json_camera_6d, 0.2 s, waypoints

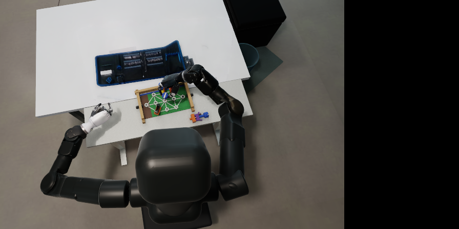R -35 -97 1055, -28 80 53, -91 -39 11, 31, tips -33 85 168, -36 139 179, -33 94 115, -52 95 113, -70 99 108. L -357 -54 1075, -2 -84 54, 100 -3 0, 35, tips 3 88 164, 5 145 178, 14 99 112, 32 102 111, 50 107 111. Camera 1151, -1 -31 -95
{"right": {"position": [-0.035, -0.097, 1.055], "rotation": [-0.299, 0.452, -0.840, -0.913, -0.392, 0.114], "gripper": 0.031, "thumb": [-0.033, 0.085, 0.168], "index": [-0.036, 0.139, 0.179], "middle": [-0.033, 0.094, 0.115], "ring": [-0.052, 0.095, 0.113], "little": [-0.070, 0.099, 0.108]}, "left": {"position": [-0.357, -0.054, 1.075], "rotation": [-0.013, -0.543, -0.840, 1.000, -0.026, 0.002], "gripper": 0.035, "thumb": [0.003, 0.088, 0.164], "index": [0.005, 0.145, 0.178], "middle": [0.014, 0.099, 0.112], "ring": [0.032, 0.102, 0.111], "little": [0.050, 0.107, 0.111]}}

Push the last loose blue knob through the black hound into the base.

{"right": {"position": [-0.078, -0.073, 1.050], "rotation": [-0.227, 0.346, -0.910, -0.925, -0.369, 0.090], "gripper": 0.001, "thumb": [-0.033, 0.085, 0.168], "index": [-0.036, 0.139, 0.179], "middle": [-0.033, 0.094, 0.115], "ring": [-0.052, 0.095, 0.113], "little": [-0.070, 0.099, 0.108]}, "left": {"position": [-0.357, -0.055, 1.075], "rotation": [-0.013, -0.542, -0.840, 1.000, -0.026, 0.002], "gripper": 0.041, "thumb": [0.003, 0.089, 0.164], "index": [0.005, 0.144, 0.177], "middle": [0.014, 0.099, 0.112], "ring": [0.032, 0.102, 0.111], "little": [0.050, 0.107, 0.111]}}
